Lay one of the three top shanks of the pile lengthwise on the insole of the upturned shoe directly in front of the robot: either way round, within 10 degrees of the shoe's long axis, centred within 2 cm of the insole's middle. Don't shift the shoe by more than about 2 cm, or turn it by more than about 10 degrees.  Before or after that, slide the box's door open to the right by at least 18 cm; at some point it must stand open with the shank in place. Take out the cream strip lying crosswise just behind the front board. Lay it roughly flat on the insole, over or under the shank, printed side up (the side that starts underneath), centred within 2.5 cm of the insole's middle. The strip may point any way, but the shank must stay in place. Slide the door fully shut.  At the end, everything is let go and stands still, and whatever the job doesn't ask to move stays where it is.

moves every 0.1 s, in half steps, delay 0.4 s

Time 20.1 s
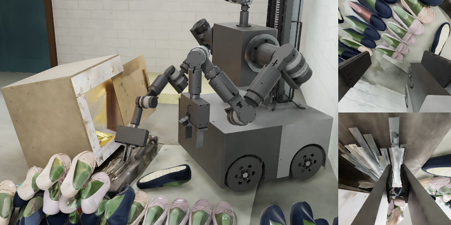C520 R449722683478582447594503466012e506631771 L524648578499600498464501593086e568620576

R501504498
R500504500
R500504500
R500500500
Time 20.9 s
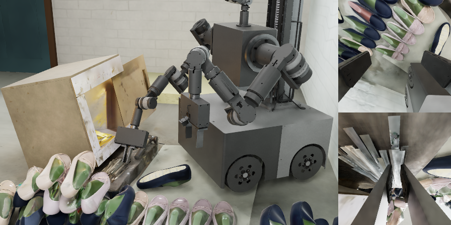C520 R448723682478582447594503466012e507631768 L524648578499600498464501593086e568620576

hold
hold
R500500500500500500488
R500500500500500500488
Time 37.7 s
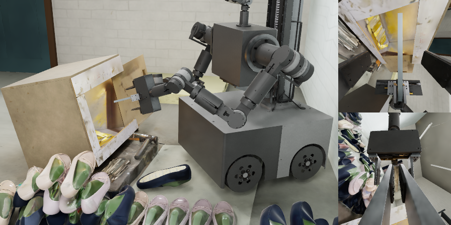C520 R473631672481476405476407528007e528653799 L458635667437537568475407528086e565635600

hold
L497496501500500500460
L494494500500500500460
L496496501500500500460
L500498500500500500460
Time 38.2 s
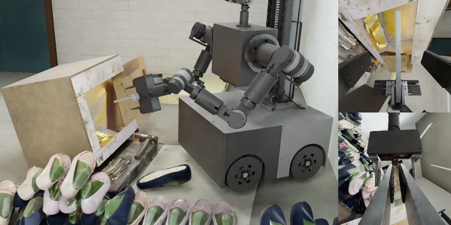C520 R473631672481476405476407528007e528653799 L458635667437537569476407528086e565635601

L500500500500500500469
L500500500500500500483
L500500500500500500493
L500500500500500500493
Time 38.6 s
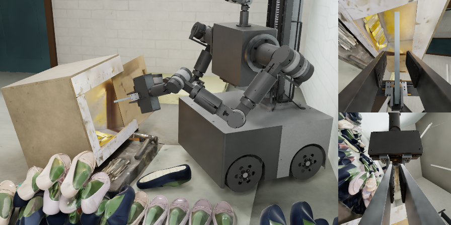C520 R473631672481476405476407528007e528653799 L458634667438537569475407528016e565634601

L500500500500500500493
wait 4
R500502500500500500533
R500500500500500500533
R500500500500500500515
hold
hold
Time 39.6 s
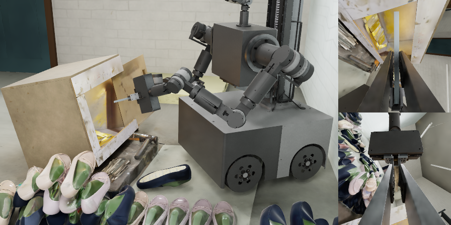C520 R473631672481476405476407528024e528653799 L458634667437537569475407528007e565634601

hold
R492474533
R486446567
R490468545
R498496510
hold
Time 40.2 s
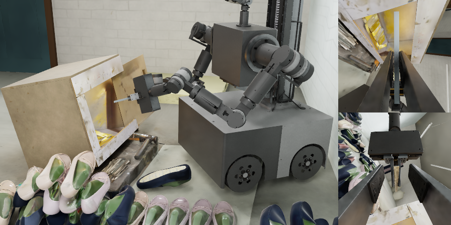C520 R473629674481476405475407528039e527653801 L458634667437537569475407528007e565634601

hold
hold
L503530503492502497493e501502504
L518612515470510489493e500506517
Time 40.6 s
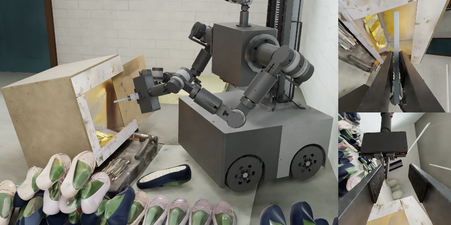C520 R471625680481476405475407528039e525651809 L458634667437537569475407528007e565635602

L548702519444520480493e499512532
L581756510425528473493e503516544
L610766489415538470493e503516550
L624734462417544472493e504516553
L618682443424542475493e506514547
L593624442439536480493e503508539
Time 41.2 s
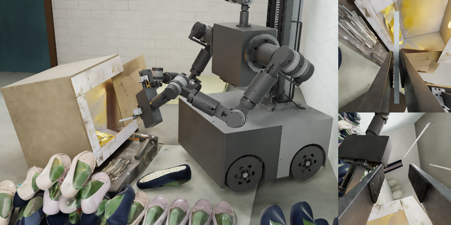C520 R471625680481476405476407528039e525651809 L468673670454569555470429564007e565636607

L554564462464524489493e502504524
L519520488487508495493e500502511
hold
hold
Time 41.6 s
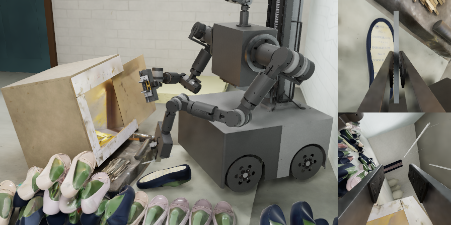C520 R471625680481476405476407528039e525651809 L493715659482597516488482598007e566639616

hold
hold
L498502499
L498504499
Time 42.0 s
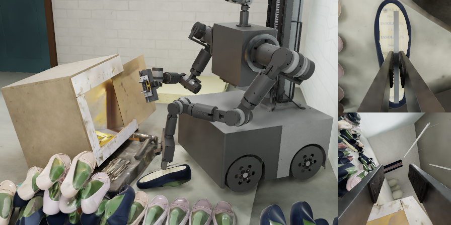C520 R471625680481476405476407528039e525651809 L495717658484598511492488599007e566639618

L498504499
L498504499
L498504499
L498504499
L498504499
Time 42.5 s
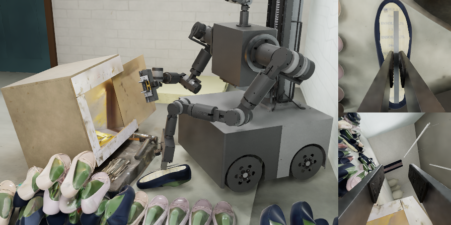C520 R471625680481476405476407528039e525651809 L495718657485598511492488599007e566639618

L498504499499498502493
L498504499e495496490
L498504499e493494491
L497504497
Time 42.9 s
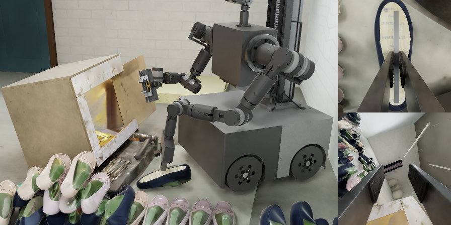C520 R471625680481476405476407528039e525651809 L495719657485598511492488599007e566639618

L498504499
L498504499
L498506499
L498504499
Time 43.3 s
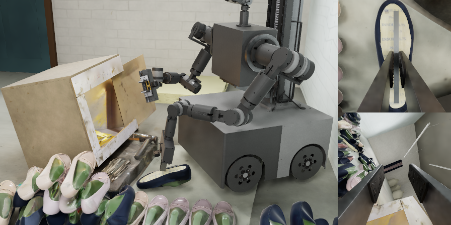C520 R471625680481476405476407528039e525651809 L494720657484598510491488599007e565639617

L498504499
L498506499
hold
hold
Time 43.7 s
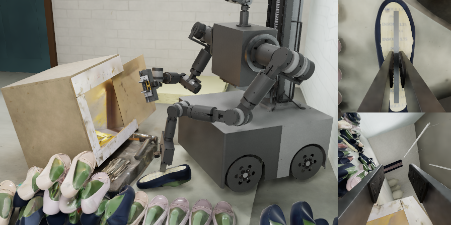C520 R471625680481476405476407528039e525651809 L494721657484598510491488599007e565638618

L500504500
L500506500
L500504500
L500504500
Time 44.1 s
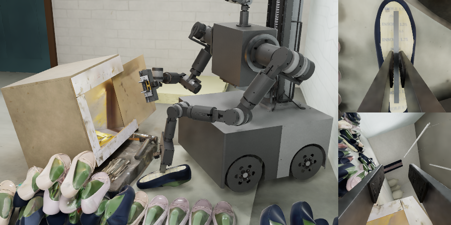C520 R471625680481476405476407528039e525651809 L494721657484598510491488599007e565638618

L500504500
L500500500
hold
L500500500
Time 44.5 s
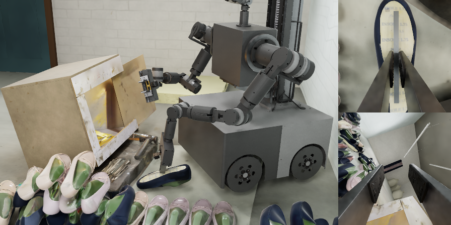C520 R471625680481476405476407528039e525651809 L494722657484598510491488599007e565638618

L503498499
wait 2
L500498500500500500514
L500498500500500500506
L500496500
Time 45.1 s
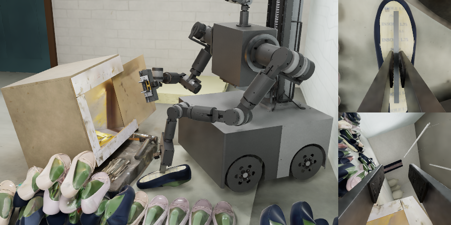C520 R471625680481476405476407528039e525651809 L494722657483598510491488599007e565638618

L501494498
L501484496
L503472497
L504436499500500500527
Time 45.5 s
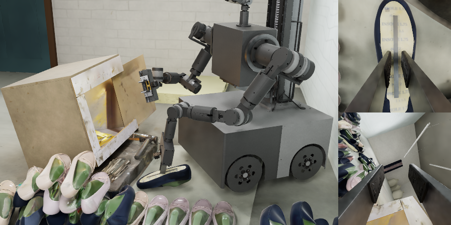C520 R471625680481476405476407528039e525651809 L494721657483598510491488599014e565639617

L503402499500500500527
L499394497500500500540
L498396499500500500540
L500442500500500500522
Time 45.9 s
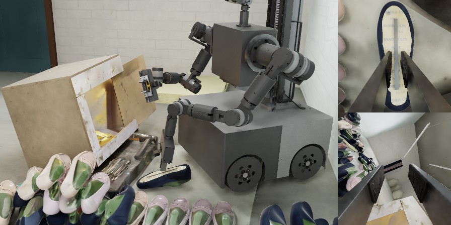C520 R471625680481476405476407528039e525651809 L495714656484598510491488599034e565638616

L500486500500500500507
hold
hold
hold
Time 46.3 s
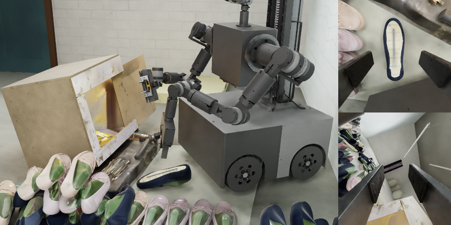C520 R471625680481476405476407528039e525651809 L494694656483598511492488599084e562635614

R500502500e499500497
R501506496502500507500e497500497
R504510489505500515500e493498495
R506516483510500519500e489496494
R509520480512500526500e485494495
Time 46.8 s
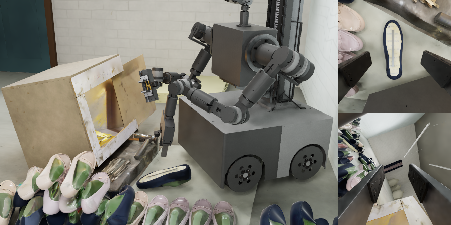C520 R471625680481476405476407528039e525651808 L494694656483598510491488599085e562635614

R510526478514500533500e483492494
R511532476517498536500e480490491
R512536472519498543500e478488490
R510540472520498550500e476486489
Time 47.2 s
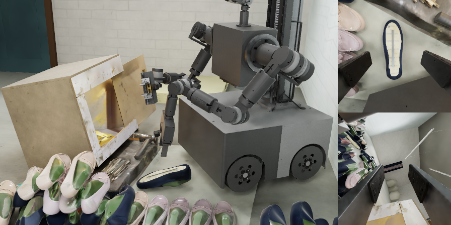C520 R473629677484480403490403521039e523650807 L494694656483598510491488599085e562635614

R509546474523498553500e474486489
R507550475524496558500e472484488
R504554476524494564500e471480487
R499556478523492566500e469478487
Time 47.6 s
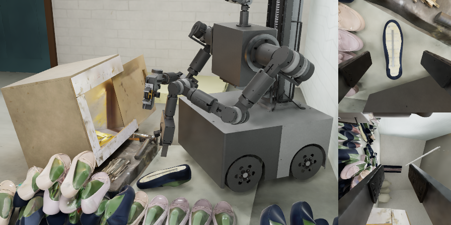C520 R476637671490490401523403507039e518648805 L494694656483598510491488599085e562635614

R496558482524490568500e469478485
R490560486527488573500e469476485
R484562492525486577500e469474485
R478562496525484577500e471474485
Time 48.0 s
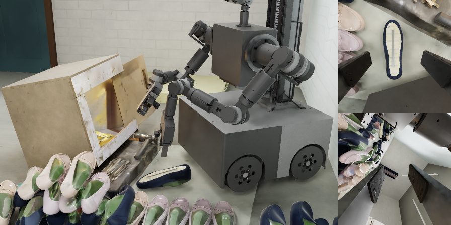C520 R477649665495505400566425493039e512644802 L494694656483598510491488599085e562635614

R472562501527482578500e471472485
R464560506528480580500e471470485
R455556512528478580500e471470485
R450554516528476580500e473468486
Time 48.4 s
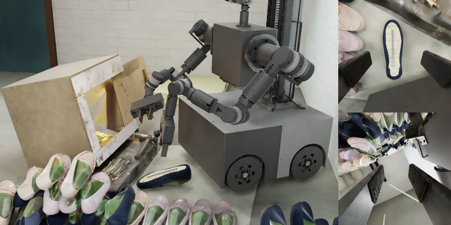C520 R474662663497523403597477492039e505638799 L494694656483598510491488599085e562635614

R443548522531474579500e473468486
R435542526532472577500e476468485
R430534528530470577500e478468486
R427528531531470573500e479468488
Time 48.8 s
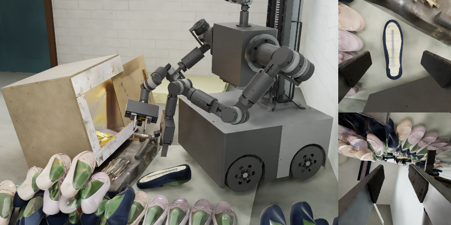C520 R465675666493542409591539511039e499632796 L494694656483598510491488599085e562635614

R426522533534472570500e481468487
R424514534533472567500e483470489
R423508538534470565500e483470489
R424502539534472559500e484470490
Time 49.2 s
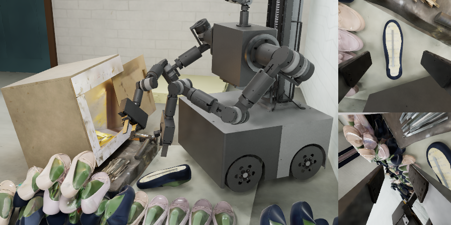C520 R450684672483556419549576542039e494625793 L494694656483598510491488599085e562635614

R425496537534472555500e486472491
R428492536530474551500e488474491
R435488534528478546500e489476494
R440486530527478542500e492478493
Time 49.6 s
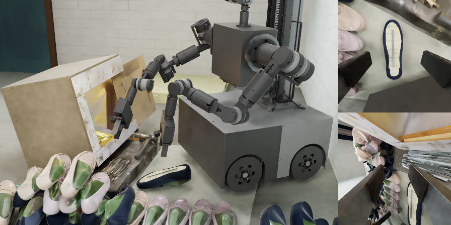C520 R433686680470564429497573568039e490618791 L494694656483598510491488599085e562635614

R445484529527480537500e492480493
R453484525523486530500e493484495
R461486520518488526500e495486496
R469488516514490520500e496490499
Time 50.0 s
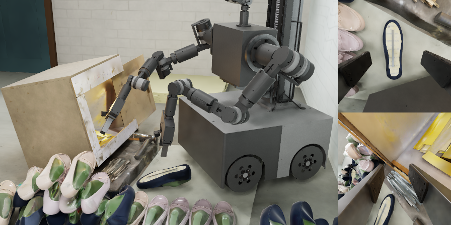C520 R419684688458566438460548578039e488613789 L494694656483598510491488599085e562635614

R478490513512492513500e497494497
R489494507506496506500e499496497
R495498502e500498500
R497500501
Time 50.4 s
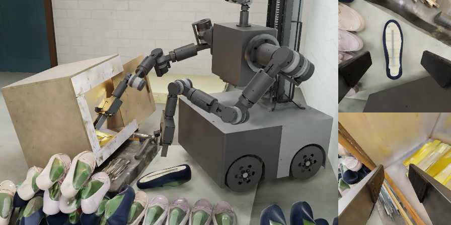C520 R410681692451566443444526579039e487610788 L494694656483598510491488599085e562635614

hold
hold
hold
R504518512503500499500e501504503
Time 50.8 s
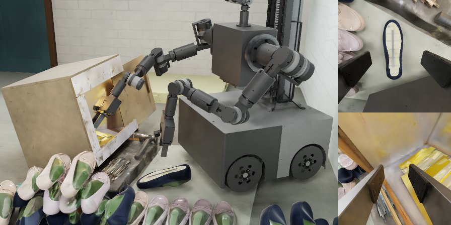C520 R408680693450566444442523578039e487610788 L494694656483598510491488599085e562635614

R511562540509500493500e502506507
R519604573516502486500e500508511
R523618591516504485500e501510515
R523604591515502488500e501510515
R514566562509504493500e502508511
R504524525e501504503
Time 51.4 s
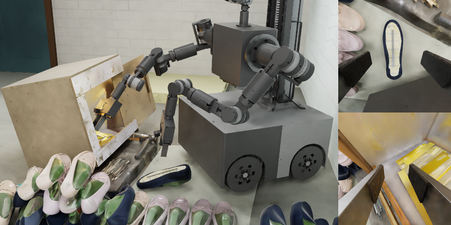C520 R410691701453572449443520580039e487610790 L494694656483598510491488599085e562635614

R501504504
hold
hold
hold
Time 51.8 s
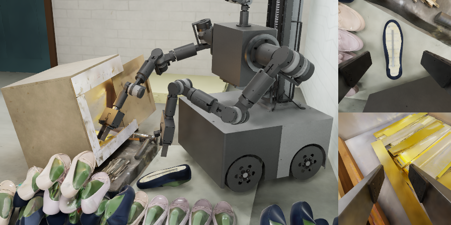C520 R414707715457578455446517582039e487612792 L494694656483598510491488599085e562635614

L496502505506494500500e501502496
L484504520526480499500e506504489
L466500537548462496500e510506478
L443486539565444496500e515508471
L418460526578430496500e519512464
L396434501582424496500e519510464
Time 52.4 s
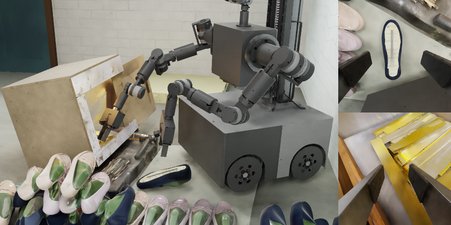C520 R414707715457578455446518582039e487612792 L493694658483597518484479597085e563635612

L384420467582424498500e520508467
L390418439572430500500e521508471
L413430428556444499500e516506478
L450458450534466500500e509504486
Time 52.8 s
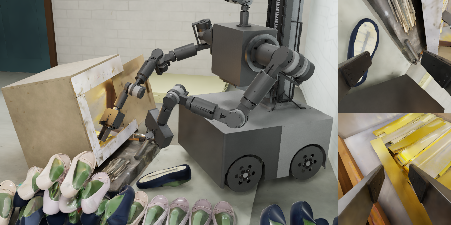C520 R414707715457578455446518582039e487612792 L476686664466576556443436551085e566637606

L483486481511488500500e506502494
L497498497
hold
hold
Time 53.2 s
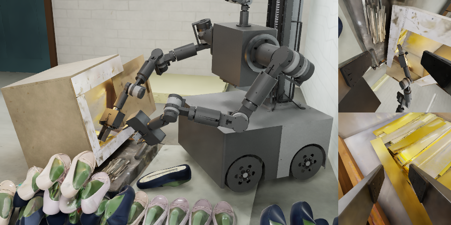C520 R414707715457578455446518582039e487612792 L456672651440550563432426494085e569638602

hold
hold
R503502499501500498513
R503504499501498498513
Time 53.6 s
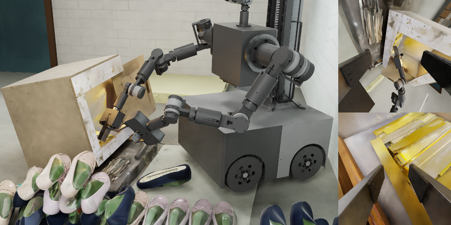C520 R414707715457578455446518582039e487612792 L456672651440549563432427493085e570638601

R503502499
R503502499e509522510
R503504499e513528511
R506508500
R504504499
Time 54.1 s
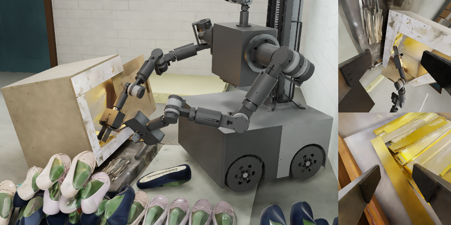C520 R414708714458578455446518582052e487613792 L456672651440549563432427493085e570638601

R503502499
R504504499
R504504499e511520506
Re511524504
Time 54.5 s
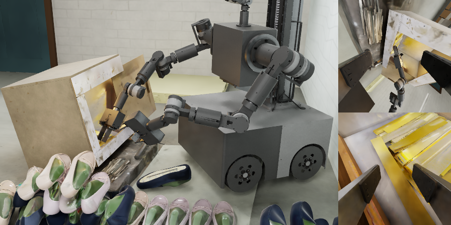C520 R414708714457578455445518582052e489616793 L456672651440549563432427493085e570638601

R502506501
R502506501
R503504499
R503504499
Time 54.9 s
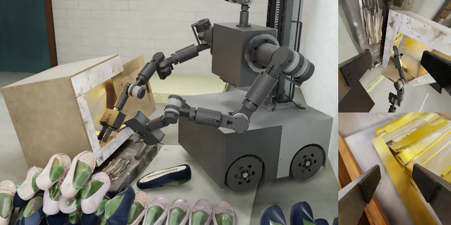C520 R415708714457578455446518582052e490618793 L456672651440549563432427493085e570638601

hold
R500504500e509516499
R500504500e511518498
R503506499
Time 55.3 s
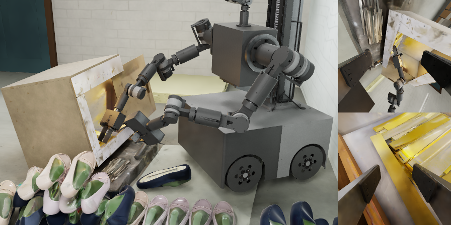C520 R415709714457578455446518582052e491619793 L456672651440549563432427493085e570638601

R503506499
R502504501
R502504501
R500504500
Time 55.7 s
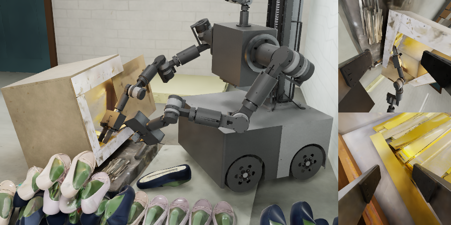C520 R415710714457578455446518582052e492621793 L456672651440549563432427493085e570638601

R500504500
R501504498
R501504498
R500500500
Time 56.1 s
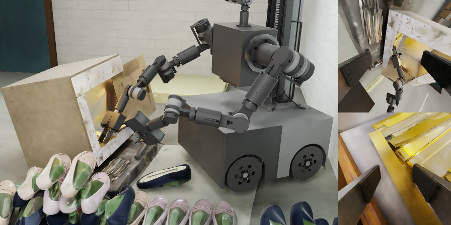C520 R415711714457578455446518582052e492622792 L456672651440549563432427493085e570638601

R500500500
hold
R502498501
hold
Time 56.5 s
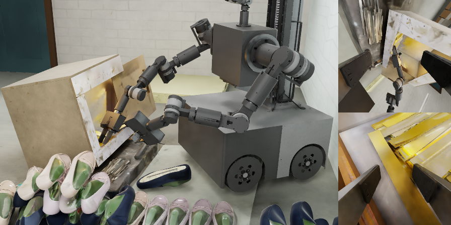C520 R415711714457578455446517582052e492622792 L456672651440549563432427493085e570638601

hold
hold
hold
R500498500500500500495
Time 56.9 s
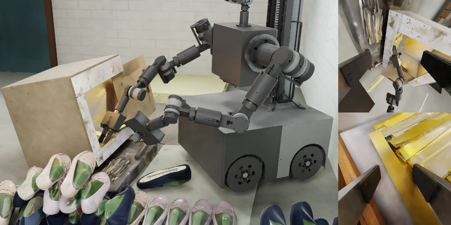C520 R415711714457578455445518582052e492622792 L456672651440549563432427493085e570638601

R500498500500500500495
R500500500500500500495
R500500500500500500495
R500500500500500500495
R500500500500500500495
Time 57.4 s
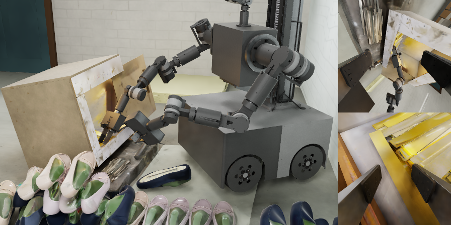C520 R415711714457578455445518582048e492622792 L456672651440549563432427493085e570638601

R500500500500500500495
R500500500500500500495
R500500500500500500495
R500500500500500500495
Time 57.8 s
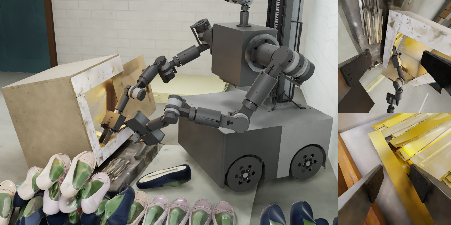C520 R415711714457578455445518582041e492622792 L456672651440549563432427493085e570638601

hold
hold
hold
hold
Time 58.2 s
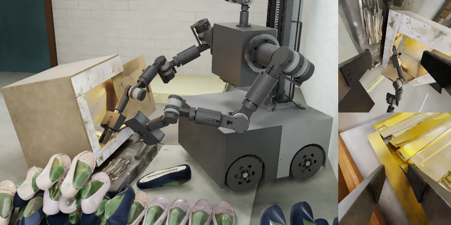C520 R415711714457578455445518582034e492622792 L456672651440549563432427493085e570638601

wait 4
R500500500500500500495
R500500500500500500495
R500500500500500500495
R500500500500500500495
R500502500500500500495
R499502502500500500495
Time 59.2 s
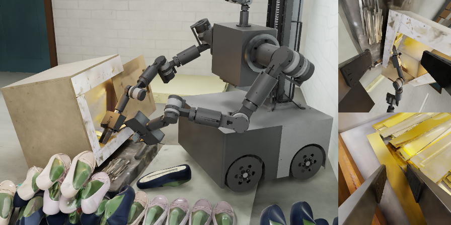C520 R415711714457578455445518582030e492622792 L456672651440549563432427493085e570638601

R500500500500500500495
R500500500500500500495
R500500500500500500495
R500500500500500500495
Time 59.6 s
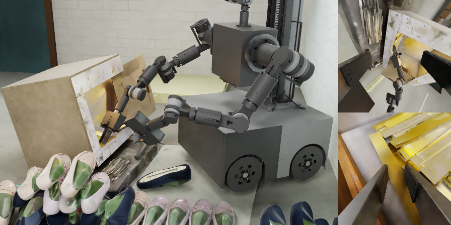C520 R415711713457578454445518582024e492622792 L456672651440549563432427493085e570638601

R500500500500500500495
R500500500500500500495
R500500500500500500495
R500500500500500500495
